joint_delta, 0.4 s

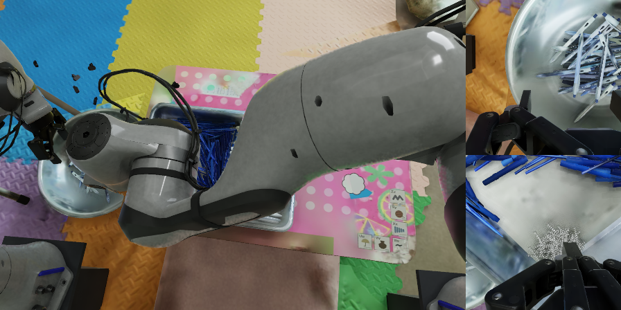R joints 51 52 29 -84 -30 128 -45, 199 208 300, 0 -1 -100, -73 -69 1, 3. L joints -2 25 11 -147 -13 152 100, 325 542 220, -33 -8 -94, 93 16 -34, 89. Camera 51 -8 984, 36 7 -93, 8 -100 -5

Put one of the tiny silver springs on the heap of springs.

R501502499503500504498498
